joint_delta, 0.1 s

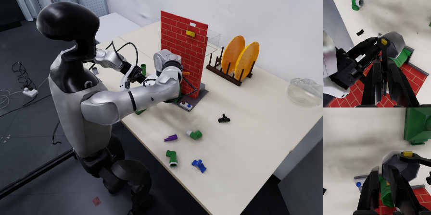R joints -96 -35 82 27 3 -46 83, 287 -42 97, -5 0 -100, -2 100 0, 12. L joints -54 60 -50 -42 39 5 -50, 262 5 130, 51 -61 -61, -1 70 -71, 6. Camera -118 -534 683, 44 54 -72, 77 -64 0

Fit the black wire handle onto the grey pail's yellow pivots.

R501500500505500496499501 L500500500500500500500494
